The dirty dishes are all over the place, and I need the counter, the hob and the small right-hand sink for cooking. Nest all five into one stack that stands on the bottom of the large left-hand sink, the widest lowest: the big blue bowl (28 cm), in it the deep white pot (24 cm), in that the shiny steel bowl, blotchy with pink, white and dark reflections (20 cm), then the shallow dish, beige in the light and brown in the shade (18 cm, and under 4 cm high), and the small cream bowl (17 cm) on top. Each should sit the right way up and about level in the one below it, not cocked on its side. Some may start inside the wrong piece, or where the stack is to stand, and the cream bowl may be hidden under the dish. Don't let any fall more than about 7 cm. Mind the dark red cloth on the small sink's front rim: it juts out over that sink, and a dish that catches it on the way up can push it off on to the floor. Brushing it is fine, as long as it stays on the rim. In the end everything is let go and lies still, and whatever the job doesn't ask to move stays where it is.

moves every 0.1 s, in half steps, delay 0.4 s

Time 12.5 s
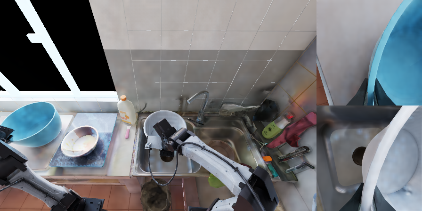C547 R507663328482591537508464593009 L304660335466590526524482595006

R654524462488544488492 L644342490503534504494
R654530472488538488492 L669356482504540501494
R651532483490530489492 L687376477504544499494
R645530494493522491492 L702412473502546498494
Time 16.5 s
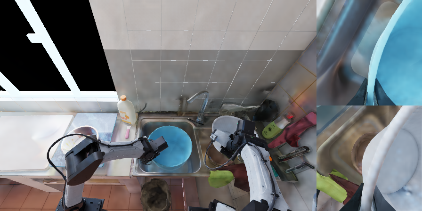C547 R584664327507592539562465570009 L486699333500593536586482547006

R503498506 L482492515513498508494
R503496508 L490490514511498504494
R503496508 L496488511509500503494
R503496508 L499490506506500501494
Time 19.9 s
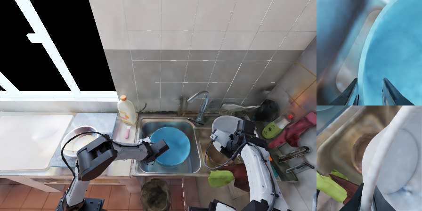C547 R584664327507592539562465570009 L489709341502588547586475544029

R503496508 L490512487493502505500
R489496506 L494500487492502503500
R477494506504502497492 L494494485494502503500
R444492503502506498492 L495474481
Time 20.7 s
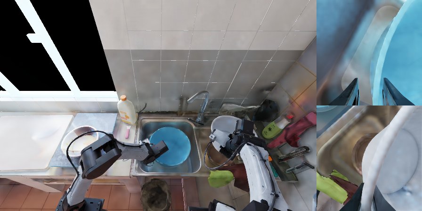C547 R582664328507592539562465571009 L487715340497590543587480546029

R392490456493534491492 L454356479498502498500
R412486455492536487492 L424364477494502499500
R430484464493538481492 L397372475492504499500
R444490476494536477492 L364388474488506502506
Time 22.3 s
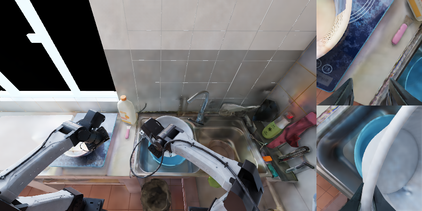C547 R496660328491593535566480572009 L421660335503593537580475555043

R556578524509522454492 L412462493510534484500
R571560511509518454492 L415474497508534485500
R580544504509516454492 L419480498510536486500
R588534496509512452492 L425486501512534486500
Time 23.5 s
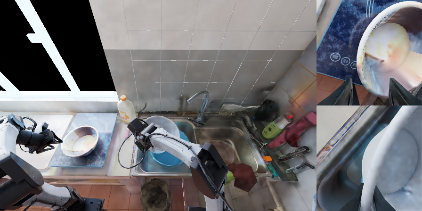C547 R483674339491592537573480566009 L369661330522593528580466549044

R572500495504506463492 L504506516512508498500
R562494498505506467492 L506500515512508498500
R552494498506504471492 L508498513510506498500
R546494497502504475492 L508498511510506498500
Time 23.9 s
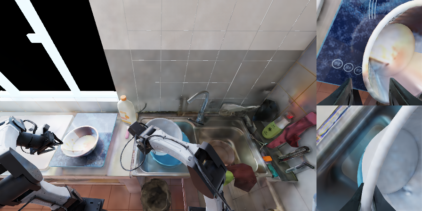C547 R487679338500593536572475564009 L368665331524593529582465546044

R538496496503502479492 L508498511510506498500
R528496498502502486492 L507500509508506499500
R520496499502502490492 L507498505506504499500
R514496502503500493492 L505496503
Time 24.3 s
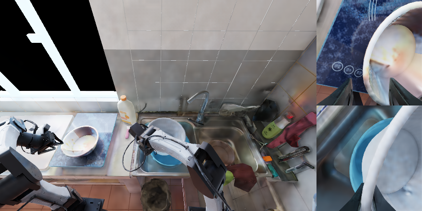C547 R490678338507592538571469563009 L368666332524592530582464545044

R510494502503500493492 L502496502
R509494505503500495492 L502496500
R509494505503500495492
R507494507505500495492
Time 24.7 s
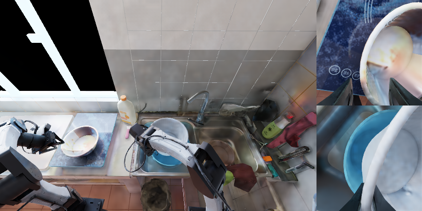C547 R493679337512592537570466563009 L368666333526591532582462542044

R507494507505500495492 L500496500
R507494507506500497492 L500496500
R505494507506500497492 L500496500
R507494507506500497492 L500496500
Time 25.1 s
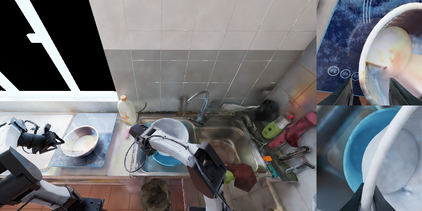C547 R494679337512592536570466563009 L368666333526591532583461541044

R505494507506500497492
R507494507506500497492
R505494507506502497492
R507494507506502497492
R505494507506502497492
R505494507506502497492
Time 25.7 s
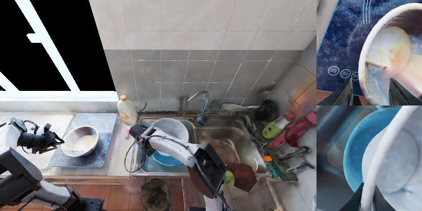C547 R494679337513592536569466564009 L368666333526591533583462541044

R507504507 L500504498
R507512509 L498510498
R510538511 L497524496
R508556515504502501492 L497536496
R507580519507502503492 L496546499500500502500
R504596524505502505492 L494546503
R500606528505502507492 L493542509
R501614530503504508492 L496536513
R498606529503502508492 L496528513
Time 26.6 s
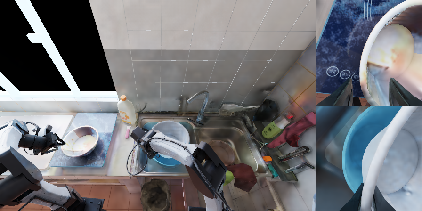C547 R496685335514593535568465564009 L369669332527591532582461541044

R496594525501502508492 L498524510
R491570522502500510492 L497518509
R489554522502500510492 L499516504
R491542518502500510492 L498516502496496499460
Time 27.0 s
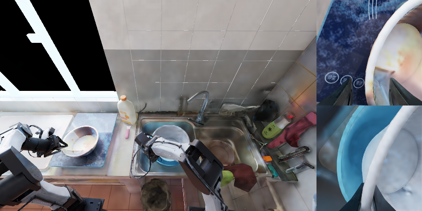C547 R498699336514592536569465563009 L369674332526591533583462541044

R492536515499500508492 L500516500496496499460
R496534511 L502516500496498499478
R497532507 L502516498496498499491
R497530507 L502516498496498499491
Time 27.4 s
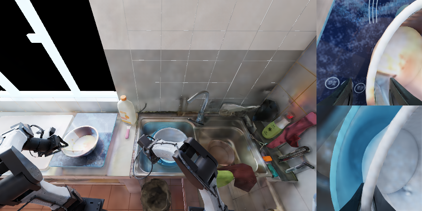C547 R499707337512593536570466563009 L369675333525591534583462540033

R497530505 L502514498496498499491
R497530505 L502514498
R497526505 L501514496
R496514503 L501514496
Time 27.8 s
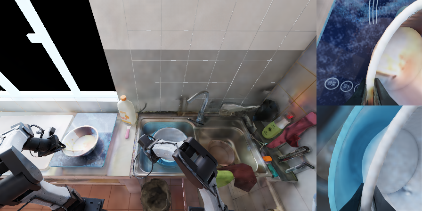C547 R498707339511593536571467563009 L369675334525591535583462541010

R496502503 L501514496
R496496503 L501514496
R498496502 L501514496
L501514496
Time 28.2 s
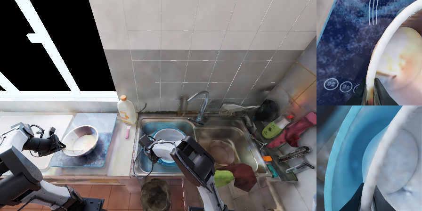C547 R499711339510593535571469563009 L369675334525591535583462541010

L501514496
L501514496
R500498500502500498516 L501508496
R500498500500500498516 L501500496
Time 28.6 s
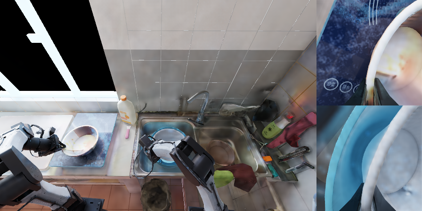C547 R498711339509593535571469563009 L369675334525590535583462541010

R499498496498500500512 L507486495
R492506485491502507500 L512472496495500497491
R489502483489502510500 L528458498497500494491
R489496483489502510500 L544444497499498492491
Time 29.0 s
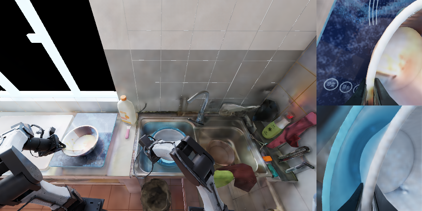C547 R499711340512592538570466562018 L369675334525590535583462541010

R492482485489502508500 L571434499502496490491
R492468485489502508500 L589424500504492489491
R504450487489504510500 L615426500506490489491
R518436487487506510500 L635436497502486488491
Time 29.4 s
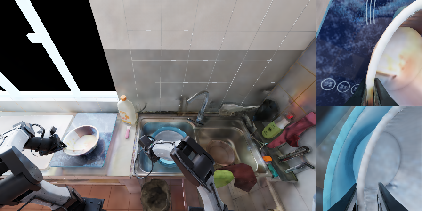C547 R499710341514591540569462562024 L371675334525591533583462542010

R555436489485512510500 L649452493498482488491
R589448484479516511500 L647460495497478492491
R624482467467520511504 L635472497496474499491
R645512445455518513500 L624480505498470502491
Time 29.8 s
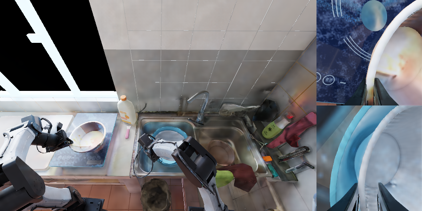C547 R499706342511591540570464562024 L385667336526590535583460540010

R652526434450518518506 L618486518503466504491
R641526432451516524500 L620490528507464505491
R627522434454514529506 L627494535510464502491
R618522437457512535505 L636500544512464502491
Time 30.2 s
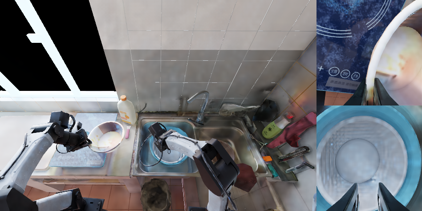C547 R514689349511588546580465548026 L412664333528591530582461541010

R612530438459510537507 L645504548512462502491
R608534437460510541500 L655496557516462502491
R600540440464508542505 L662482568522464497491
R595540449469508545500 L667478573525466494491
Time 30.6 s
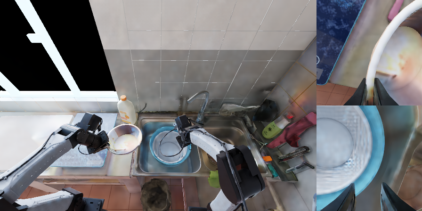C547 R548684350515592536590473533035 L438669331522594526582468547010

R590540464477508546500 L659480574523470492491
R588546478481510547500 L653484571521476493491
R584562483483510547500 L639486572521484489491
R581570485485510549500 L628488569521490489491
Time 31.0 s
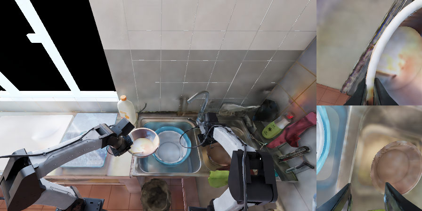C547 R577684346514596526596480519042 L464676332513596525580475554010

R577578490489510548500 L611498566520494487491
R572582497493510548500 L601508563518496487491
R553598502495510547500 L577516555518496487491
R535610505497508547500 L565518551518498487491
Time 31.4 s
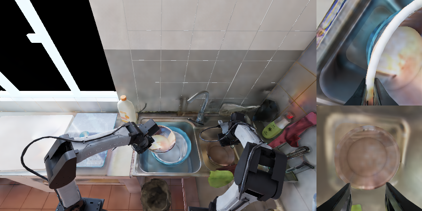C547 R601685345513597522599485507042 L484680337512595528577473557010

R501616506499504547500 L546504546519498489491
R481616511502500542500 L537492543519496489491
R460594514506498540500 L528480538517496489491
R452576520509496535500 L524476535515496492491
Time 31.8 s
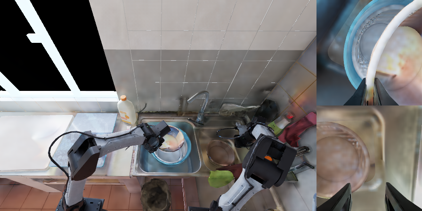C547 R624692345511598519599490495042 L496688341514595529577471557010

R449554522509496533500 L519476531515496494491
R448548518509496533500 L517478530513496494491
R445548513507496533500 L517478530514496496491
R445548511505496534500 L515478530514498496491
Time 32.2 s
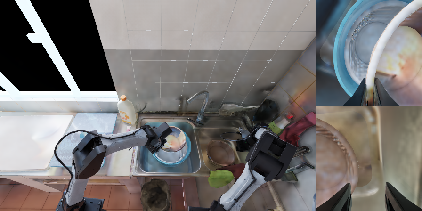C547 R630704344506599515600495491042 L499691343516594530576469556010

R443548511506496536500 L514478528512498496491
R443548509506496536500 L514476522509498495491
R445542509505496534500 L511482517507498495491
R453526509506496527500 L505490509
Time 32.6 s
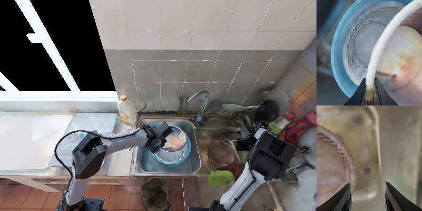C547 R631704345507598516599494491042 L500691344516593532576468556010

R463508510507498521500 L499496504
R471500511509498517500
R477500506506500513500
R482500501504500510500
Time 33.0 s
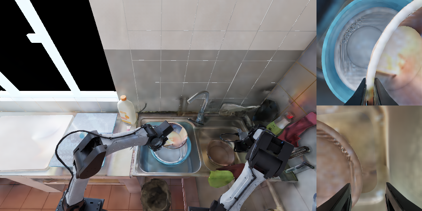C547 R628710345500599516600501492042 L502688346518592536575464555010

R488502498
R491502495
R495502493
R497502492
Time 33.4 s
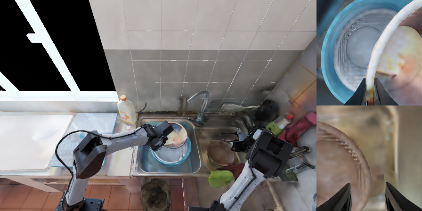C547 R626710347494598520599507493042 L502688347518591536575463555010

R497502492
R497502494
R497502494
R499502494
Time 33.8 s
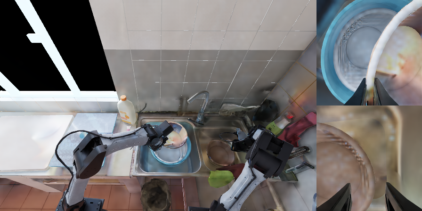C547 R625710347492598521599509493042 L502688347518591537575463555010

R499502496
hold
hold
hold
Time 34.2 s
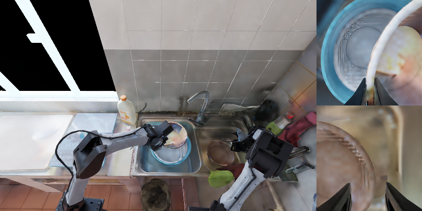C547 R624710347492598520599510493042 L502688347518591537575463555010

R501504496 L501504494
R503510493498500500500 L500508490
R503520491499498504500 L498528486498502502491
R505530491501498506500 L495550483499502504491
R503544491499498508500 L495582481495502509491
R501550494501496508500 L491614479492500513491
R499546504503496506500 L490634485490500516491
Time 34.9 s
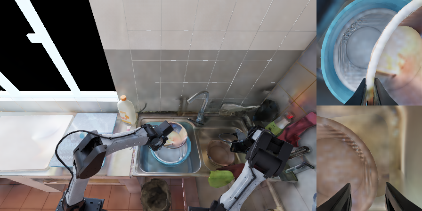C547 R624711346491598519599510493042 L502688347518591537575463555010

R500538512506496501500 L486642488489498518491
R505528517510496498500 L486628488489498518491
R507520519510496496500 L491608491490500516491
R507514521510496496500 L497578496494500511491
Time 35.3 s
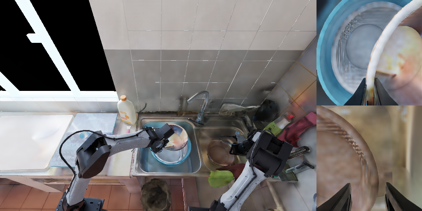C547 R623718342486598515598515491042 L503698346517592535576465555010

R507512517508496497500 L504552501495500507491
R506510515508496499500 L507532503
R506510515508496499500 L502526500
R506508515508496499460 L500526498
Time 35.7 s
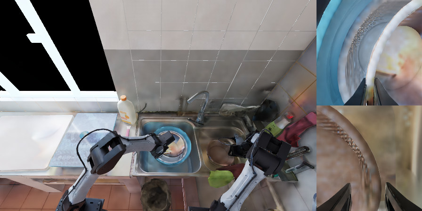C547 R623720343486598516598515492042 L501714344509595530578475557010

R504506514506496499460 L497526496
R504502512506496499480 L497524496
R509502503501498494486 L497524496
R512504500499498494486 L497522496
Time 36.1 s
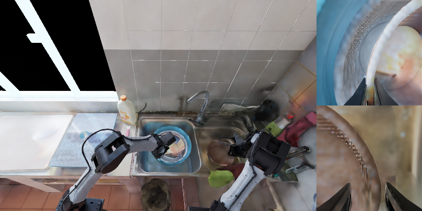C547 R623721343486598516598515492031 L502716345508595529579476557010

R512504500499498494486 L497524496
R510504500499498494490 L497520496
R509504503499498494490 L500512498
R510502500499498494490
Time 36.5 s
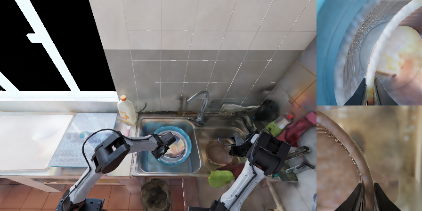C547 R622721344484597519598518493015 L502717345508595529579476557010

R510502500499498494490
R510504500499498494490
R510502500
R510504500
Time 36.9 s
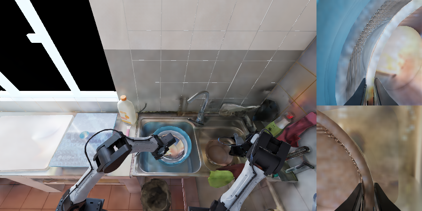C547 R622721344484597519598518493015 L502720345506596528579478557010

R510504500
R508504501
R508504499
R508504499
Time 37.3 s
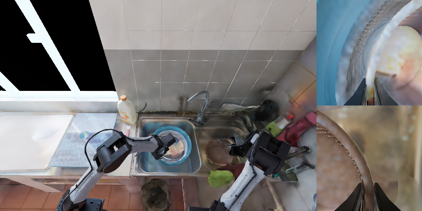C547 R622721344484597520598518494015 L502720345506596528579478557010

R508504499
R508504499
R508504499
R508496499 L507498505500500502514
R508490499 L509498509500500502511
R508474499 L509500509500500502509
R506458501498502498490 L500506502
R502438502498504502490 L495504497
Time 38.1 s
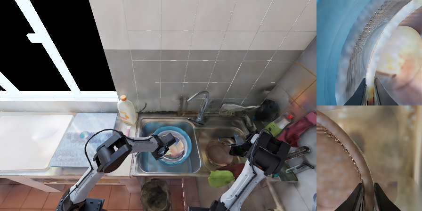C547 R622721345484597520598518494015 L502720345506596528579478557010

R496422503499504506490 L493498495
R486408504500506514490 L493480491
R477396506501508520490 L492462489
R469382509504510524490 L488432488
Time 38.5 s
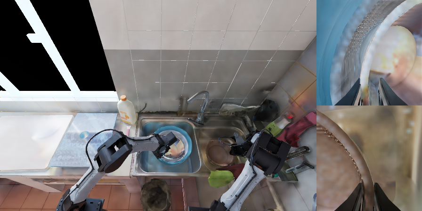C547 R624720345486597519599515495014 L504719346507595529578477557021

R459372508505512530489 L486404490
R451358510506514536491 L472376490499506504500
R441342511509516543491 L455362487499510508500
R422320508510520553491 L419372474496520515509
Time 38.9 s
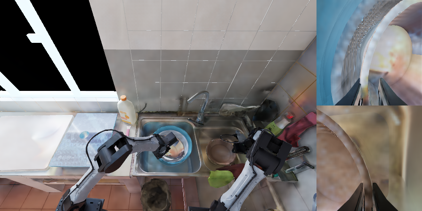C547 R626715347486597518599515496011 L504718345507596528579477557021

R406306505511524561491 L389394461492528524509
R381290492510530567491 L347422441489534534515
R364280483511536571491 L319442431486536541511
R341288466512546567491 L306452423484540543513
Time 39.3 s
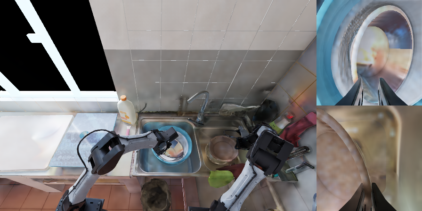C547 R627706349483597517598518496009 L506702346512594532578471555023

R325300456512552563491 L310450420486542541508
R311334440511556555491 L309450418488544540507
R305368441509556547491 L309454414488544540500
R310404449510558539491 L321464416488542540500
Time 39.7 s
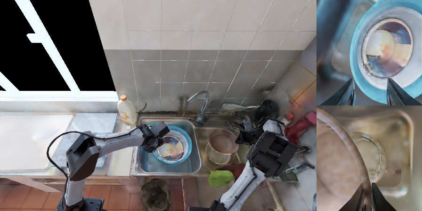C547 R621688350471593522594532489009 L491686342512594533586474543041

R324424459513560530491 L332474421488540540500
R337440469514560528491 L362490432488532538500
R348452473514560524491 L384502441487526536500
R359464481512558524491 L412514453487518530500
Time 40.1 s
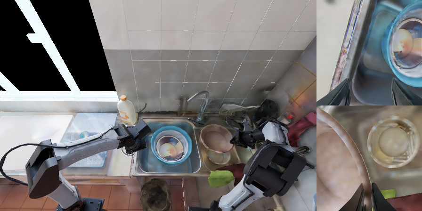C547 R600672339467590529587541471009 L469674334509594533594481527050

R368472484512556524491 L429522458484512527500
R377480491512556526491 L440522463486506524500
R382484496512554526491 L444522464485504523500
R387488505512554526491 L446522466485504523500
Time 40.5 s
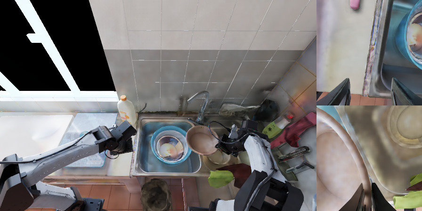C547 R576670331474589537579541455009 L456668329507594534598487514050

R391488513512554524491 L446522466487504520500
R395492526514556524491 L453516469489502518500
R400496536518558524491 L464508477492500513500
R410518548516558524491 L477504485493500509500
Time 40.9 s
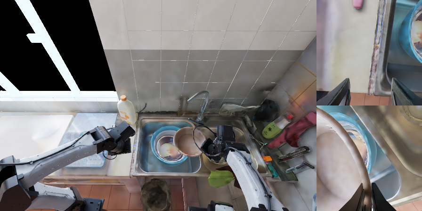C547 R558673328481589541571541442009 L454668328506594533599490511050

R421536555516556522491 L487504492495500507500
R442544554516550522491 L493504495
R455540547518542524491
R469518537518532524491
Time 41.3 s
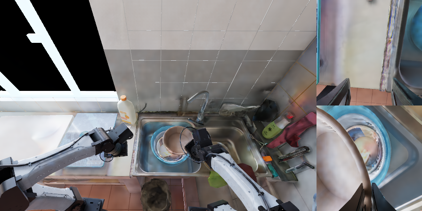C547 R539678331490588546560543432009 L449670325499596529599498510050

R476500526518524524491
R476482518516516524491
R478476512514512522491
R479476505509508521491
